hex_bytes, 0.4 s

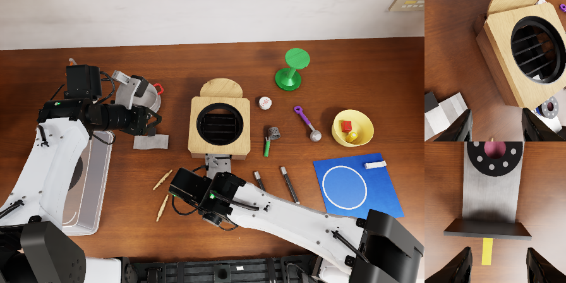R 21 705 120, 4 97 23, 100 -5 4, 44. L -155 614 305, 57 74 37, 81 -41 -43, 38. Camera 796, 0 93 36, 100 0 0

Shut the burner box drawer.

6D08099B07E486684C9618BA60595C9C76408DBA63
